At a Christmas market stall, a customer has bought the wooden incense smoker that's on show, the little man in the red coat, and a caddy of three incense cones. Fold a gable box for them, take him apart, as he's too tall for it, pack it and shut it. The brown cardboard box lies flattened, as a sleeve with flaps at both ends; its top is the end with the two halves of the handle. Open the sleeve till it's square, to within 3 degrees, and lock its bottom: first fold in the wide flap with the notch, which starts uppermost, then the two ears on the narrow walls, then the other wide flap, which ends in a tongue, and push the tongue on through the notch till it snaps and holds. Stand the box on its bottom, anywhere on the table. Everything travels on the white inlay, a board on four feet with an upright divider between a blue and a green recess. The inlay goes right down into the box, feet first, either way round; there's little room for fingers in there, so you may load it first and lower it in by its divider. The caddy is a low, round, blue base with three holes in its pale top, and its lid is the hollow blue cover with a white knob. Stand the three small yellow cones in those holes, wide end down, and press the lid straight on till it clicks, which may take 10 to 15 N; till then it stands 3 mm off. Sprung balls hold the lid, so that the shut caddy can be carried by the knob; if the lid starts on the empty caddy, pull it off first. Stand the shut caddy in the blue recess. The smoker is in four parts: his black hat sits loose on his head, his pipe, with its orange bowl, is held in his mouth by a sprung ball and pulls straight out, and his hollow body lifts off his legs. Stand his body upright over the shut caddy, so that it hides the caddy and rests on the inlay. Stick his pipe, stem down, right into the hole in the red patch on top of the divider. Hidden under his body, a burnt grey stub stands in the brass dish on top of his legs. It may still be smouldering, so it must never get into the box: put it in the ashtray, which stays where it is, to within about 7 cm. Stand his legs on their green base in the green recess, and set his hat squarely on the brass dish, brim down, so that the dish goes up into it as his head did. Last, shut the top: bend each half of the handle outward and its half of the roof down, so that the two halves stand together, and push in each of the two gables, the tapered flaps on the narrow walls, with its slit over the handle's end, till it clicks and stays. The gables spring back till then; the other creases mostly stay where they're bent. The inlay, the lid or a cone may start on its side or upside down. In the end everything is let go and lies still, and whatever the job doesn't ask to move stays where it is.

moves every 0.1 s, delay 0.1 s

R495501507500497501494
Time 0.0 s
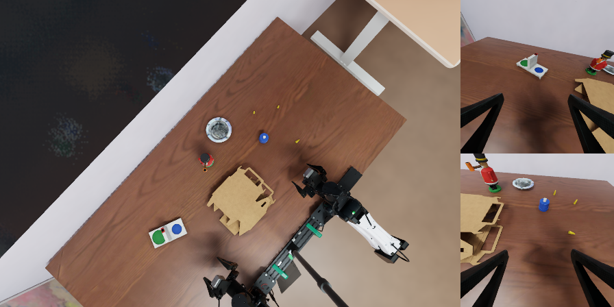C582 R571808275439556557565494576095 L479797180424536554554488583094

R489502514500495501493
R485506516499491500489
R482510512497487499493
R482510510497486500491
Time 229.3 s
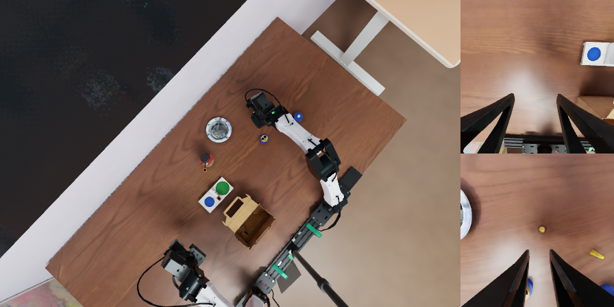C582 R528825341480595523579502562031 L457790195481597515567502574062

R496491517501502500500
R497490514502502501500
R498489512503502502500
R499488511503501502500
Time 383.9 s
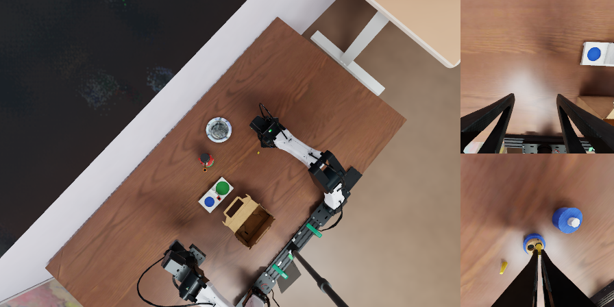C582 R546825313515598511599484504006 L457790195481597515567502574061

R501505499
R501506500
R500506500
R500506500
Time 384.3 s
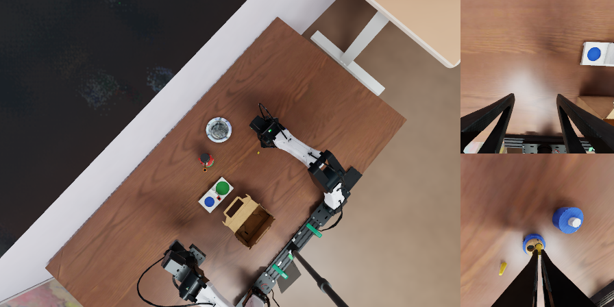C582 R546826312516598510599484504006 L457790195481597515567502574061

R499505500
R499505500
R499504501
R500504501
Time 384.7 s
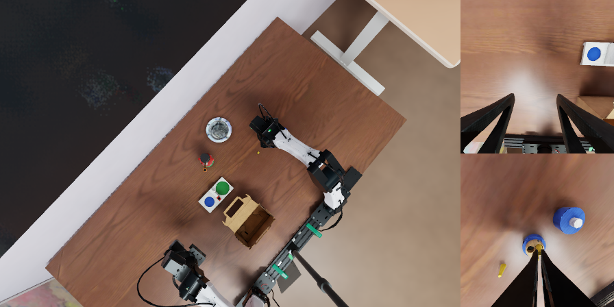C582 R546827312516598510599484504006 L457790195481597515567502574061

R500503501
R499503500
R500503499
R501503499
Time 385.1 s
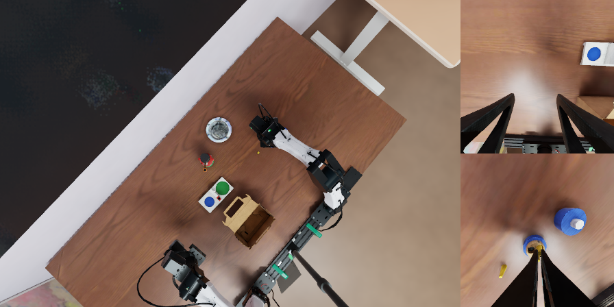C582 R546827313515598511599484504006 L457790195481597515567502574061

R501502498
R501502498
R501502498
R501502498
R501502498
R501501498
R501501498
R501501498
R502501499
R501501499
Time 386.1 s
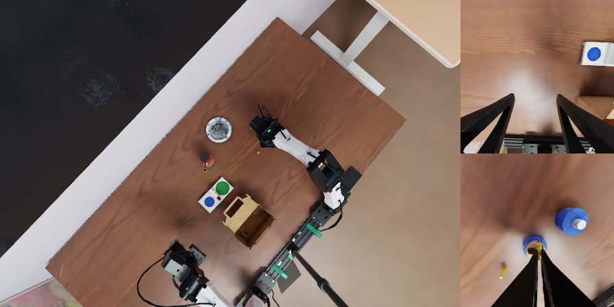C582 R546827313515598510599485504006 L457790195481597515567502574061

hold
hold
hold
R501500500500500499514
R501500500500500499508
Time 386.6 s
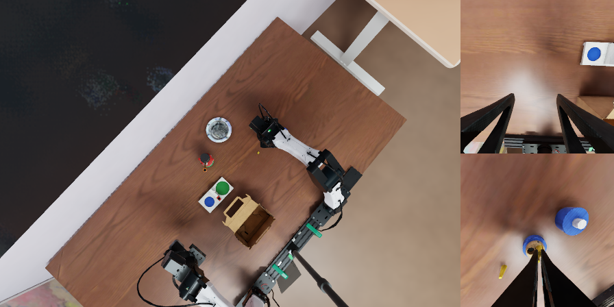C582 R546827312515598510599485504009 L457790195481597515567502574061

hold
hold
hold
hold
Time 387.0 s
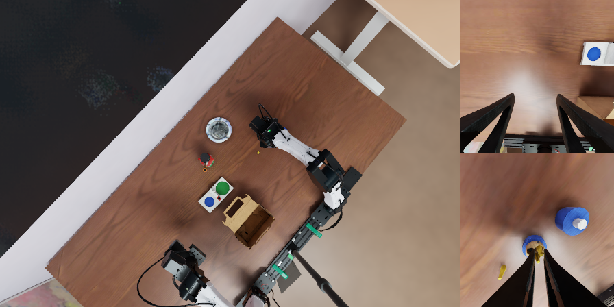C582 R546828312515598510599484504014 L457790195481597515567502574061

hold
R500493501501500501500
R500488502502500502500
R499480502503500503500
R499472501504499504500
R496471501505497505500
R493472502506495506500
R491476498505489506500
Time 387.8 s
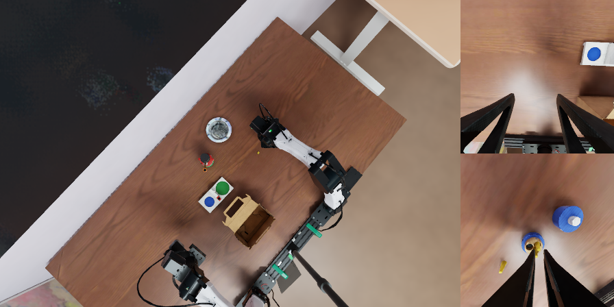C582 R546825312514598511599485505014 L457790195481597515567502574061

R491479494505484506500
R486479491505478508504
R483478489505475509500
R481480487505473509505
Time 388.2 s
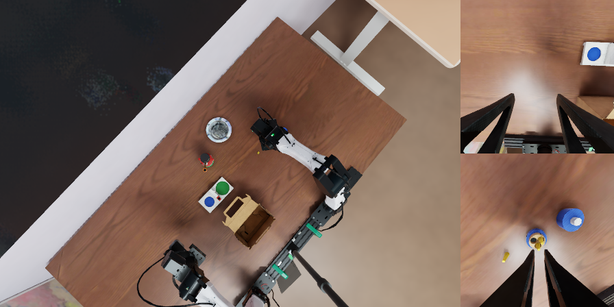C582 R544822310508598515598489519017 L457790195481597515567502574061

R480483485504472509500
R481487484504471508500
R481489484504471508500
R481492484504471508500
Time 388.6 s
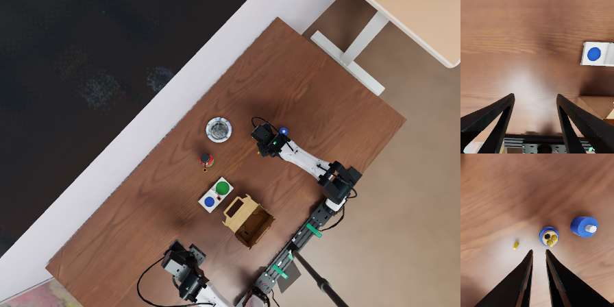C582 R539821307497598520590494544020 L457790195481597515567502574061

R481495483503471509500
R482500484503472509500
R484503485503473508500
R487500487502479507500
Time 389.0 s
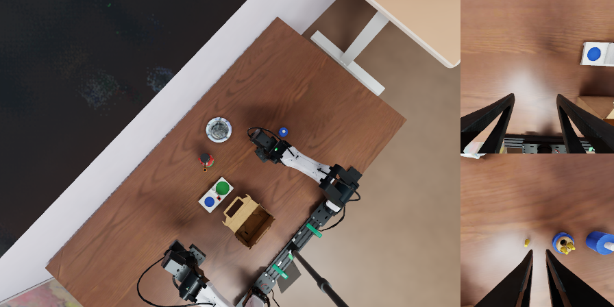C582 R534824303485597520575498566020 L457790195481597515567502574061

R490498490501484505500
R490497493501488505500
R491498495501491505500
R493498494500493504500
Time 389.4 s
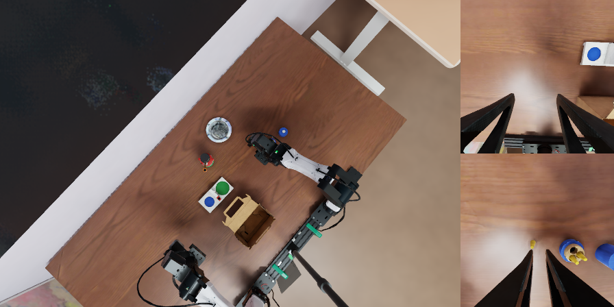C582 R532827301480596519565499576020 L457790195481597515567502574061

R495500495499495502500
R495502496499497502500
R495504496499497502500
R495507496
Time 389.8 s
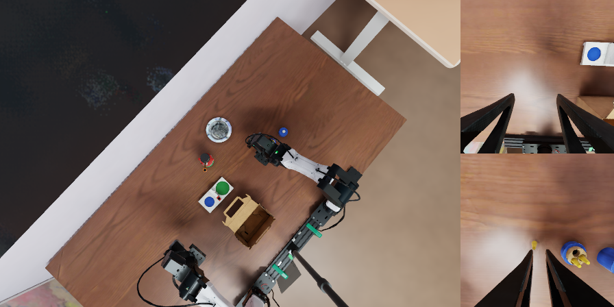C582 R532827301478596518562499578020 L457790195481597515567502574061

R497506495
R497503495
R497501496
R496500496
